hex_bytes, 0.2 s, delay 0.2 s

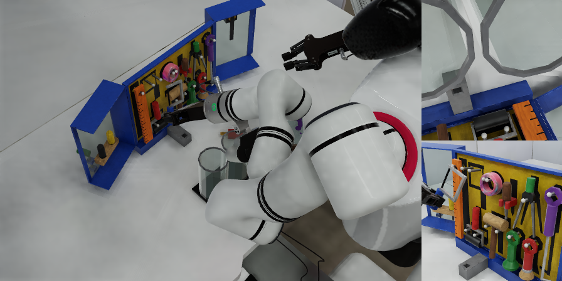R 177 885 895, -91 42 -6, -6 0 100, 22. L -79 889 739, -62 65 43, -72 -27 -64, 14. Camera 1050, 0 80 60, 100 0 0

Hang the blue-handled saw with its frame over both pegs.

800800800800800800A907C67FD84C7F87C46CEFFF
